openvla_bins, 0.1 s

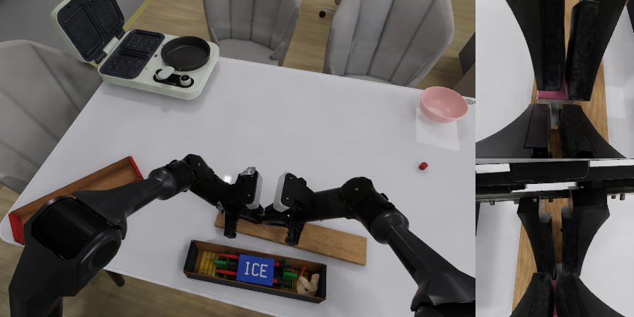R 73 132 680, -70 25 67, 24 -80 55, 0. L 45 133 702, 69 52 50, -23 82 -53, 5. Camera 695, 0 -55 -83

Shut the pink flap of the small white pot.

128 128 128 128 128 128 0 128 128 128 128 128 128 0
